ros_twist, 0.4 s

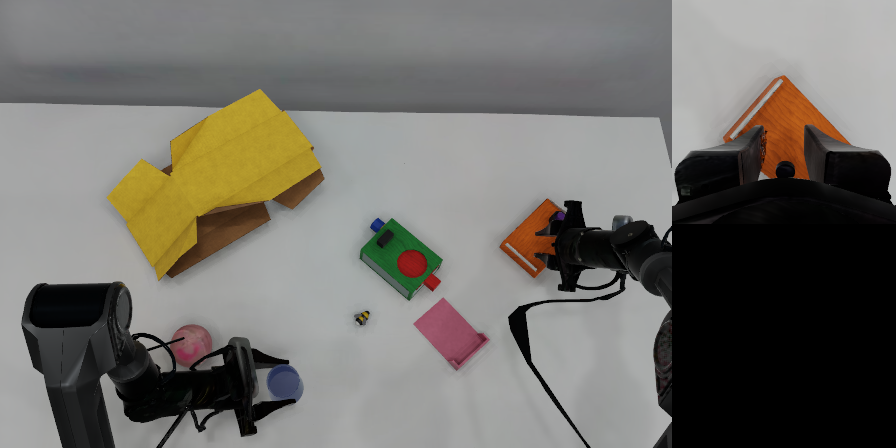R 451 -314 74, 39 28 -88, 92 -6 39, 29. L 215 121 47, 18 -84 -51, 98 22 0, 55. Camera 37 43 1065, 41 0 -91, 2 -100 1

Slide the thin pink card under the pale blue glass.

right_twist: {linear: {x: -0.046, y: 0.033, z: -0.008}, angular: {x: -0.46, y: -0.12, z: 0.53}}
right_gripper: {position: 0.030}
left_twist: {linear: {x: 0.000, y: 0.000, z: 0.000}, angular: {x: 0.00, y: 0.00, z: 0.00}}
left_gripper: {position: 0.013}
